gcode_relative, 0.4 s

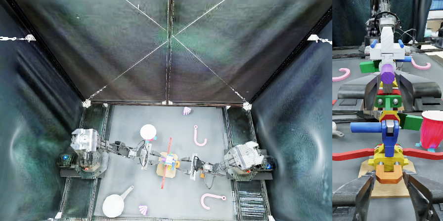R -19 -70 82, 16 96 -22, 99 -16 0, 39. L -3 21 143, -16 -99 -3, -99 16 -1, 19. Camera -219 16 1240, 44 -1 -90, 1 -100 1

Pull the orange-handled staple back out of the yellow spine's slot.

T1 G91 G1 X0.8 Y-0.5 Z-0.1 A0.0 B-0.1 C0.3 S0.0
T2 G91 G1 X2.2 Y0.1 Z1.1 A-0.1 B0.0 C0.3 S8.7
